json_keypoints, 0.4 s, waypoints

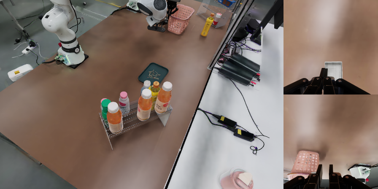R 483 -61 253, -21 68 -70, -96 -29 0, 16. L 493 119 231, 3 -21 -98, -96 -29 3, 1. Camera 888 -1139 884, -24 54 -81, 87 49 6
{"right": {"points": [508.6, -142.4, 338.0, 500.3, -55.7, 253.4, 466.0, -66.3, 253.6]}, "left": {"points": [490.0, 143.9, 348.7, 483.4, 115.5, 231.8, 503.5, 121.6, 231.1]}}

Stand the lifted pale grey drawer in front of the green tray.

{"right": {"points": [507.9, -143.2, 338.3, 500.4, -56.2, 254.0, 465.6, -66.7, 254.1]}, "left": {"points": [497.6, 38.9, 338.4, 490.7, 10.0, 221.7, 510.6, 15.9, 220.9]}}
